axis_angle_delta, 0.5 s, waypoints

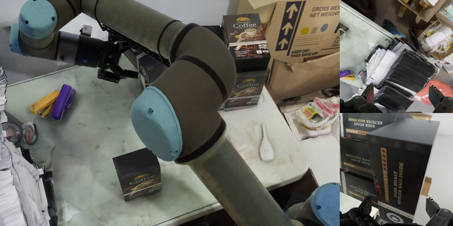R 574 -281 188, -74 -59 -34, -12 -38 92, 88. L 374 271 428, 51 0 -86, -1 100 -1, 88. Camera 137 195 1007, 30 -41 -86, -81 -59 0

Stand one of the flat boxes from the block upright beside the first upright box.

right position: -2.3 -2.0 -0.6; rotation: 0.01 0.08 1.00 1.0; gripper: 8.7
